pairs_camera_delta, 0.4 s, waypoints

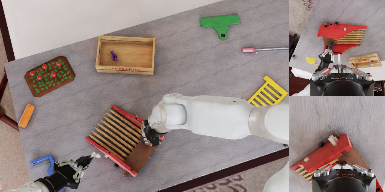R -11 163 1359, -33 41 85, 31 90 -31, 0. L -157 182 1136, 55 -34 76, -78 -54 32, 7. Camera 1458, 0 -33 -95

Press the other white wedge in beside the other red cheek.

R: position x=+1 y=+4 z=+3 rotation rx=-0.2 ry=+0.4 rz=-0.2 | L: position x=+48 y=+39 z=+42 rotation rx=+4.5 ry=-2.6 rz=+0.0 grip=-7
